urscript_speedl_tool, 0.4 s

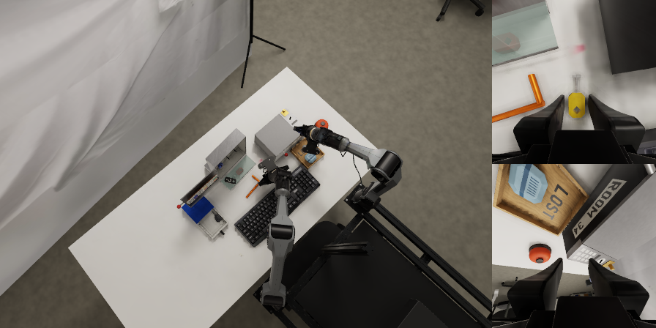R 269 1299 538, -13 87 47, -96 -23 17, 40. L 103 1420 359, -17 95 26, 85 1 52, 38. Camera 1434, -1 96 28, 100 1 0

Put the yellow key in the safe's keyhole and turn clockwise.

speedl(in_tool([0.040, 0.010, -0.020, 0.00, 0.03, -0.12]), a=5) # right
rq_move(149) # right
speedl(in_tool([0.023, -0.021, -0.106, 0.00, 0.00, -0.01]), a=5) # left
rq_move(157) # left
